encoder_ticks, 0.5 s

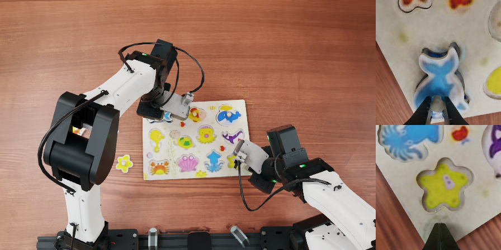R joints 18 68 20 -22 -18 -38, 184 -138 25, 22 39 -89, 86 -52 -1, 0. L joints -23 120 82 -53 -1 83, 352 111 31, 0 2 -100, -97 26 1, 10. Camera 12 19 880, 33 0 -94, -2 -100 -1
2254,2823,2271,1803,1847,1618,0,1788,3410,2983,1443,2032,2989,10

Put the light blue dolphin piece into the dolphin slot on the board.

2258,2834,2255,1794,1873,1620,0,1786,3404,2977,1448,2033,2993,0
